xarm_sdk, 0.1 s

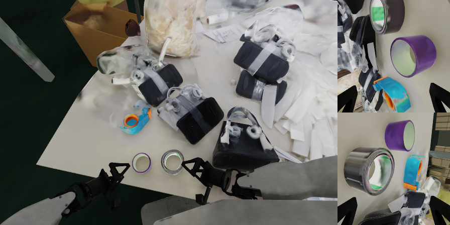R 257 -69 144, 54 62 -57, 38 42 82, 89. L 317 190 134, 32 -77 -56, -21 52 -83, 89. Base. Head -15 63. Camera 175 42 840, 44 -12 -89, -27 -96 0
right.set_servo_cartesian([256.8, -69.3, 143.6, 124.8, -0.6, 138.9])
right.set_gripper_position(839)
left.set_servo_cartesian([316.6, 190.0, 133.7, -123.9, 0.2, -157.8])
left.set_gripper_position(838)
base.move(0.0, 0.0, 0.0)
head.move(-15.1, 62.6)

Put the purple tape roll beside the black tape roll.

finish()
